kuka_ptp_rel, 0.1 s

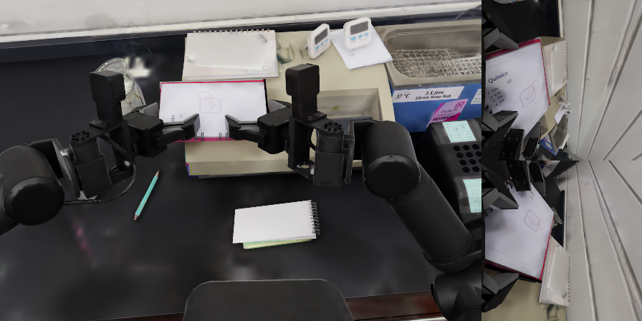R joints -45 -27 29 -118 -91 53 -41, 516 22 241, 70 62 -35, 57 -78 -26, 96. L joints -90 76 -88 -128 108 14 21, 510 149 247, 76 -54 -35, -48 -84 25, 95. Camera 5 7 859, 54 3 -84, 2 -100 -3

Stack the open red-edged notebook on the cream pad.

R: PTP_REL {A1 -1.68, A2 0.32, A3 0.04, A4 2.72, A5 0.43, A6 0.44, A7 1.68}
R: GRIP(90.5)
L: PTP_REL {A1 1.97, A2 -2.21, A3 3.32, A4 2.76, A5 0.23, A6 2.03, A7 0.05}
L: GRIP(90.1)
